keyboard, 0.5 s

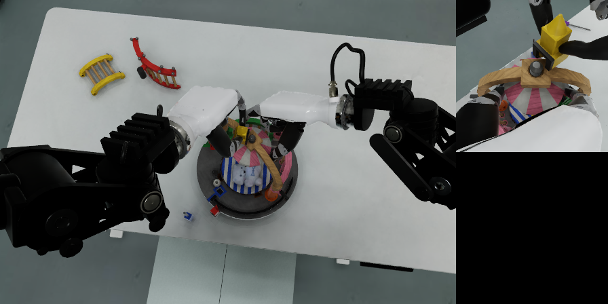R 44 610 200, -59 64 -50, -65 0 76, 72, tips -26 118 206, -29 201 209, -39 127 163, -60 130 156, -82 134 150. L 17 542 200, 62 77 -15, 20 2 98, 14, tips 28 118 189, 30 170 199, 37 127 148, 58 132 142, 80 136 135. Camera 773, -1 96 29, 100 1 0

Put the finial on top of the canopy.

R> x44 L> f5 x14
